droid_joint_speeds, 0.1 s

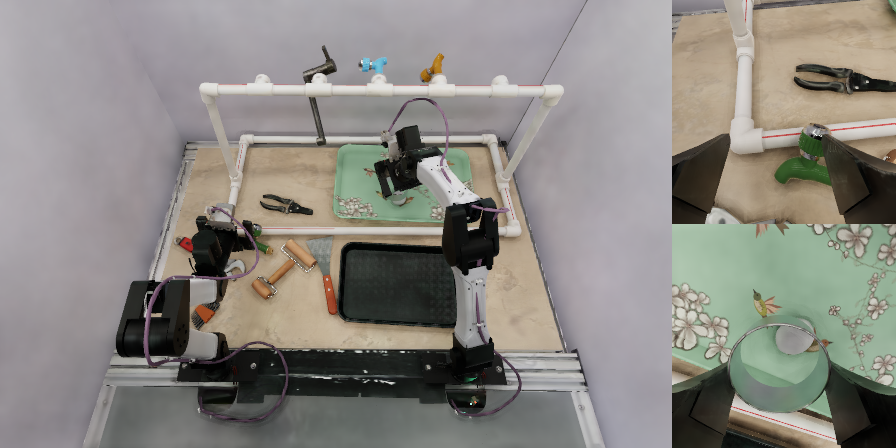R joints 15 128 109 -42 -4 -7, 506 -170 82, 45 19 -87, 38 -93 0, 79. L joints 2 81 16 51 6 4, 366 302 96, 97 -7 -25, -8 -100 -4, 90. Camera -164 -8 998, 51 2 -86, 1 -100 -2

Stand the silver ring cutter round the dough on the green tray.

[-0.03, 0.12, -0.17, 0.26, 0.00, -0.01, 0.27, 0.00, 0.00, 0.00, 0.00, 0.00, 0.00, 0.00]
